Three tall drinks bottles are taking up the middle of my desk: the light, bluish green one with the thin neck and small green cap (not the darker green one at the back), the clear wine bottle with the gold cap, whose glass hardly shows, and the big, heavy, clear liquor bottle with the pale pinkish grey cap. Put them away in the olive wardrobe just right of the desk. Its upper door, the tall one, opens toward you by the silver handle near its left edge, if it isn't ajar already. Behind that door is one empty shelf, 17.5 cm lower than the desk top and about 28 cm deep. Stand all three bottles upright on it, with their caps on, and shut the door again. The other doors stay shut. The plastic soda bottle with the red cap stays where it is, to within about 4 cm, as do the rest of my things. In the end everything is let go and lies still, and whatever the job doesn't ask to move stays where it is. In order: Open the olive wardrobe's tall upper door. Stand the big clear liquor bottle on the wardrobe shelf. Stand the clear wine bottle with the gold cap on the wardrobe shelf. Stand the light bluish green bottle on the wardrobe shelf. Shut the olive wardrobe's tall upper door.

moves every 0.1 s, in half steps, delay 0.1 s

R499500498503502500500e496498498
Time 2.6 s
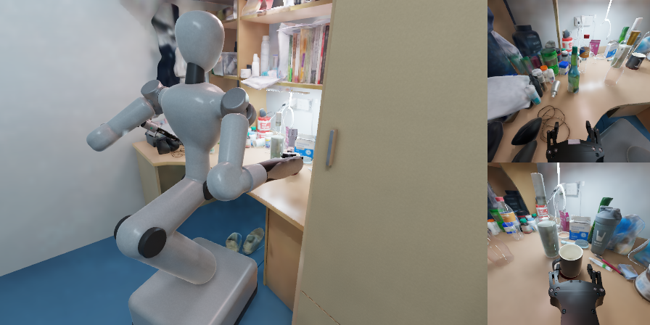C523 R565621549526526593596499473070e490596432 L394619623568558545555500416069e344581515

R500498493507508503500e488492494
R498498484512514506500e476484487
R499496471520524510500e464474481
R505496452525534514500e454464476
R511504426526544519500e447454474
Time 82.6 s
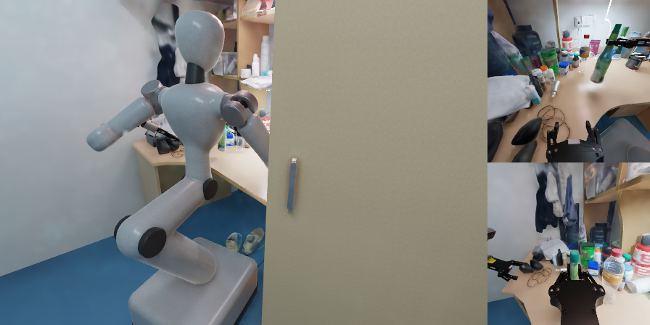C523 R475587618457502590590503543018e536604490 L394619623568558545555500416069e344581515

R581514403497508478490e504492374
R558514417495506476490e503486397
R540510435496502481490e503484424
R520508459497500490490e502488454
R508506484e500494480
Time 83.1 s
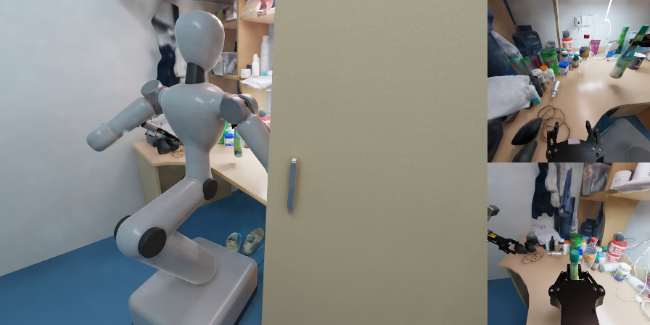C523 R488589600462511592591489539018e536603467 L394619623568558545555500416069e344581515

R499502496
hold
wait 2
R499500496e498500497
R502502489499498506490e492500486
R504506478498496511490e486500470
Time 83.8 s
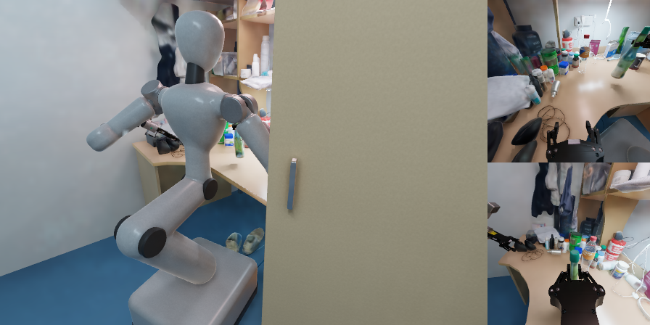C523 R488590598461512591591490540018e535602463 L394619623568558545555500416069e344581515

R506512464498494514490e480498455
R508516453497492517490e473494441
R511518440497490520490e468488432
R513518429497490520490e464480422
R515520418497490517490e462470416
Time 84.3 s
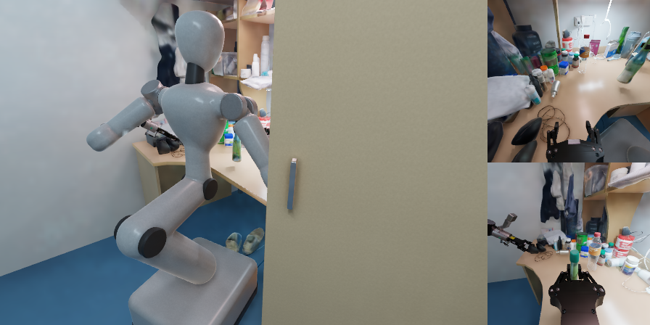C523 R490592586452506587588503548018e529599449 L394619623568558545555500416069e344581515

R515518408498488514490e460460413
R514518399498486511490e460450413
R509516393499486508490e462438416
R505516386496486505490e465428420
R498514384497482502490e469422426
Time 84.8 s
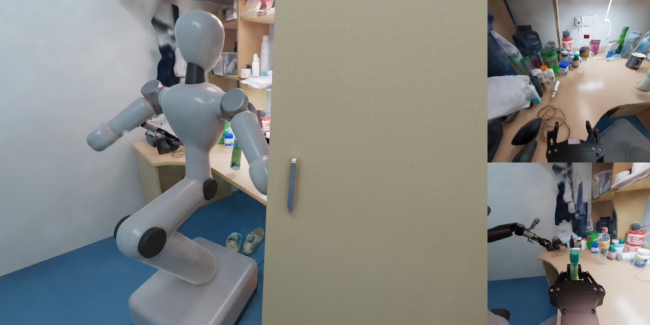C523 R493594560440501580580510560018e520587430 L394619623568558545555500416069e344581515

R494510384494480499490e475420437
R491508388495480496490e479418446
R487504396495480496490e483420456
R486504404494480495490e488426467
R487500416494480495490e493434476
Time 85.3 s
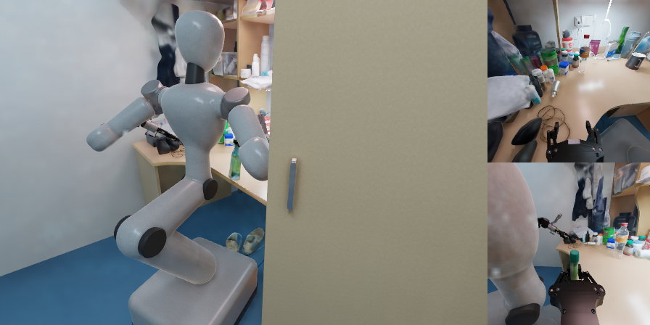C523 R490595533426505567567509573018e515569417 L394619623568558545555500416069e344581515

R487500430495484496490e497444482
R490500448496488498490e499458488
R492500469497492500490e498474494
R496500488e500490497
hold
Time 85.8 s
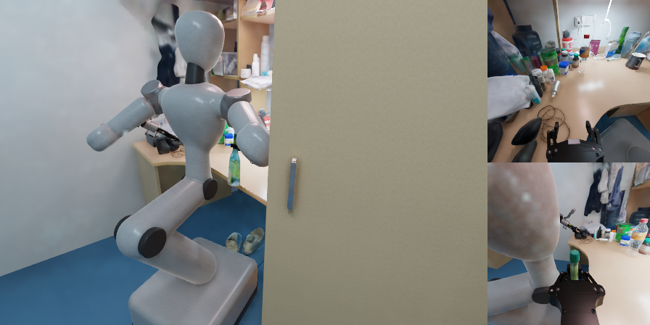C523 R488595522420508559560509579018e513559414 L394619623568558545555500416069e344581515

hold
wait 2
R501518487500510503490
R501536474497522507490
R511554467496530508490
R519560464497534507490e437476488
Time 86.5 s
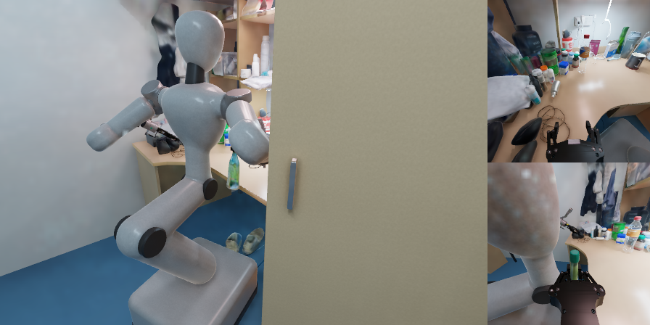C523 R488601518427507568569511572018e506557412 L394619623568558545555500416069e344581515

R516548474498526504490e464480494
R517548473497526502490
R527552469500530500490
R525548473498528501490
R525546470498528501490
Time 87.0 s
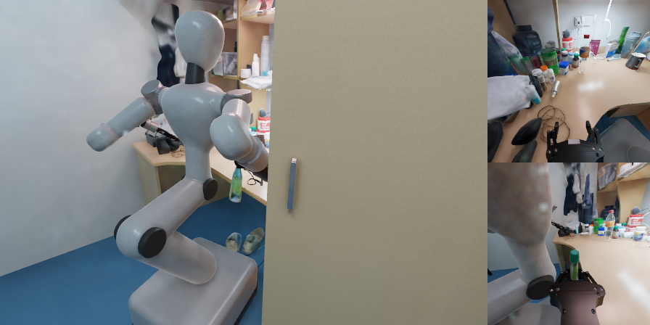C523 R494613510446506584584512553018e494555411 L394619623568558545555500416069e344581515

R530548464500534500490e471494501
R525540470498528501490e486494500
R523538464497526502490
R533540457499532498490
R523534464497526500490
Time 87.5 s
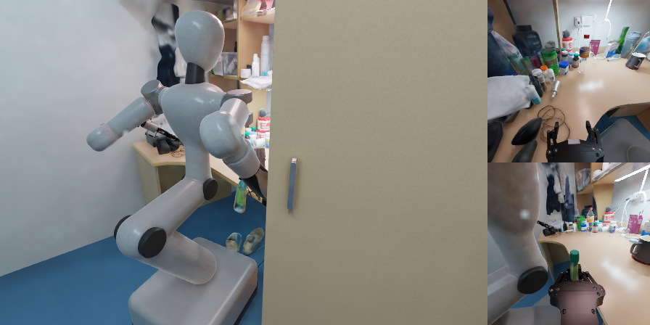C523 R501623501470506595595511530018e487554411 L394619623568558545555500416069e344581515

R523528464497526500490
R532532455499534498490
R523528464497526500490
R522524462497526500490
R531524451498534497490
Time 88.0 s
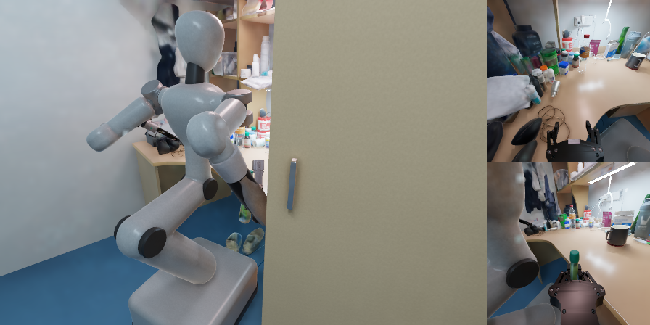C523 R508628492492507599599509507018e478555413 L394619623568558545555500416069e344581515

R521522460497526500490
R523518459497526500490
R530520446498532497490e459510515
R520518456496524498490e462510515
R523514457496526498490
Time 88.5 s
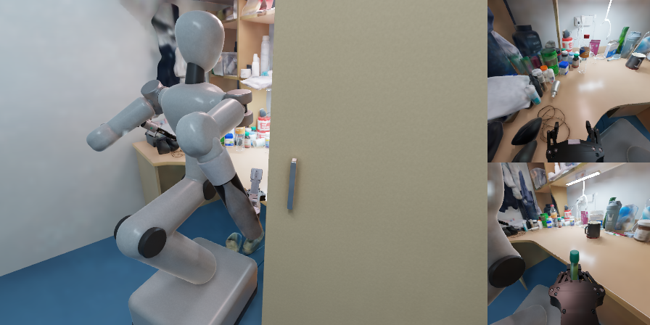C523 R514633481517510598598507482018e471556415 L394619623568558545555500416069e344581515

R529514445496532498490
R521514450497526500490
R520512449497524500490
R524510441496528498490
R519510447494526499490
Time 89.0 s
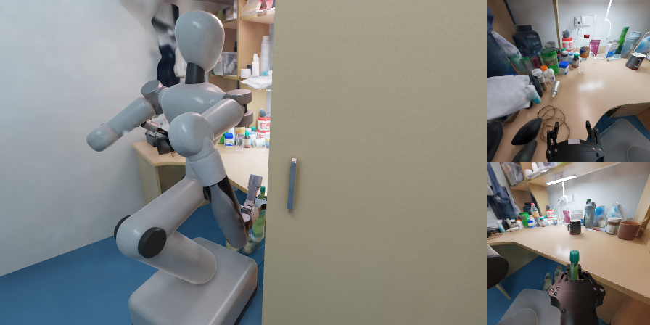C523 R521636467541512591591505459018e466557418 L394619623568558545555500416069e344581515

R519508444497526500490
R524508434497530500490
R519510440494526499490e473510517
R520506442496524498490e473510517
R523504432497528500490
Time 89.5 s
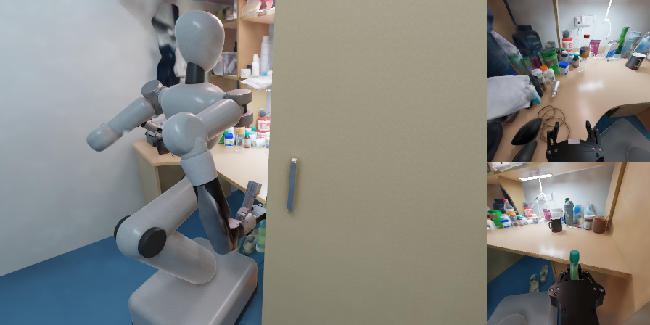C523 R527637453560513579579502439018e461557420 L394619623568558545555500416069e344581515

R523504432497528500490
R520504432497526500490
R522506430497526500490
R522506428497526500490
R515504452499518498490
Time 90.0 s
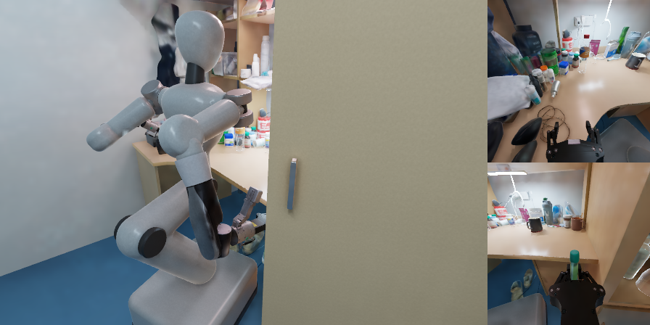C523 R533637435577514562563500422018e458560422 L394619623568558545555500416069e344581515

R516504454499516498490e490516510
R523504442499520498490e491518511
R527502427499524498490
R518502450499518498490
R522504452497516500490
